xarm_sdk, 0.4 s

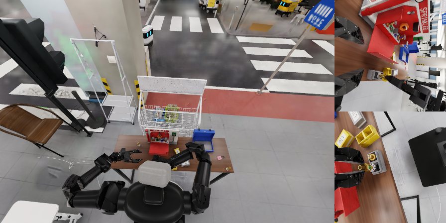R 304 15 157, 25 -8 -97, 30 96 0, 15. L 357 186 161, 23 -88 -41, -96 -27 3, 62. Camera -45 -56 1357, 62 2 -79, 5 -100 1
right.set_servo_cartesian([303.9, 14.9, 156.5, 180.0, 14.9, 162.8])
right.set_gripper_position(134)
left.set_servo_cartesian([357.2, 185.8, 161.4, 176.3, -65.9, -71.1])
left.set_gripper_position(542)

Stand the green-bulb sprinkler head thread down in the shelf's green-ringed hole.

right.set_servo_cartesian([307.2, 12.8, 168.1, 177.9, 13.3, 162.1])
right.set_gripper_position(0)
left.set_servo_cartesian([355.9, 173.9, 168.5, 176.1, -67.7, -70.9])
left.set_gripper_position(403)
